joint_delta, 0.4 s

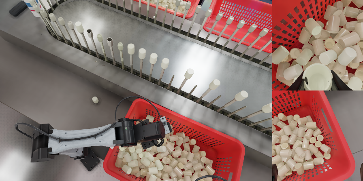R joints -13 76 98 -83 -7 -10, 274 -279 307, 50 1 -87, -1 -100 -2, 98. L joints -36 82 69 -48 -5 -11, 295 43 167, 45 -20 -87, -39 -92 1, 27. Camera 157 14 937, 27 27 -92, 72 -69 0

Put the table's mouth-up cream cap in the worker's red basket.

L479528369635469476489
